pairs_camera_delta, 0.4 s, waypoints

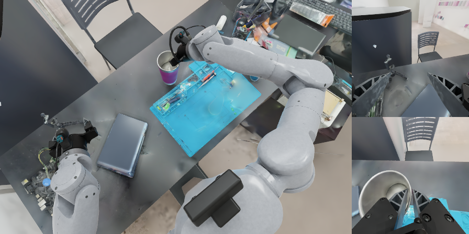R -3 -253 869, -44 -14 89, 71 -66 25, 7. L -338 34 697, -42 -53 74, 86 -48 15, 83. Camera 953, 0 -26 -97

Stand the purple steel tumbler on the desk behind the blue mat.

R: position x=-42 y=-27 z=+10 rotation rx=+0.8 ry=+1.4 rz=+6.6 grip=-7
